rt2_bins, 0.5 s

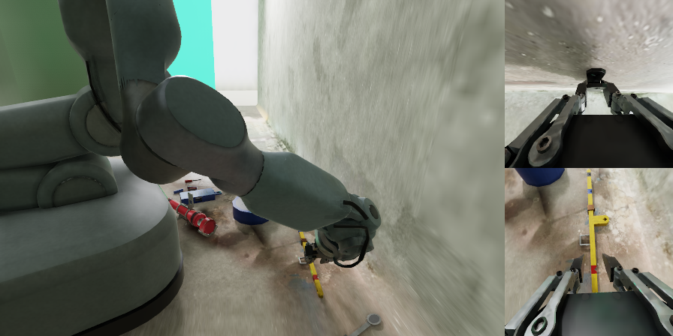R 358 -332 48, 28 49 -82, 87 -50 0, 34. L 577 364 12, 82 -5 -57, 6 100 0, 26. Camera -104 -749 558, 49 79 -36, 85 -52 0

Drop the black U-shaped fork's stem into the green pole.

0 128 128 128 128 128 128 170 128 128 130 128 127 129 255
